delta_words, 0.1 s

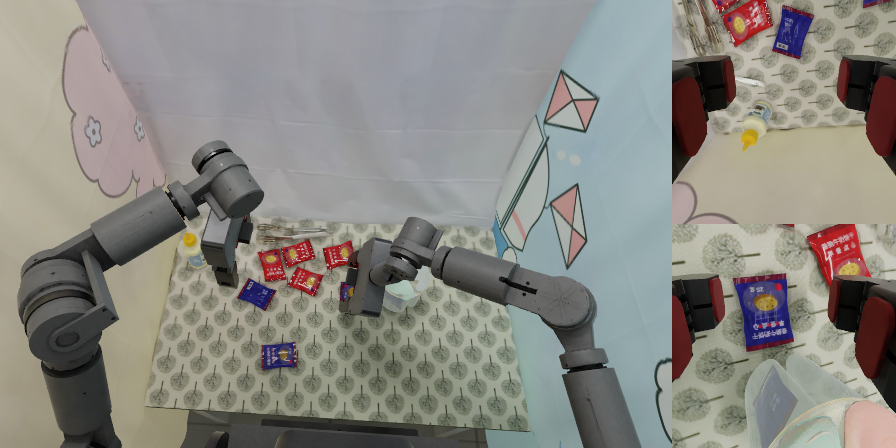R 47 1183 468, -17 94 31, 20 -27 94, 106. L -240 994 464, -12 99 8, -19 6 -98, 106. Camera 1261, 0 87 49, 100 0 0

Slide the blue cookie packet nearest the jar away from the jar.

R right 1 down 1 away 2 tipnear 2 cw 1 close 1 L right 0
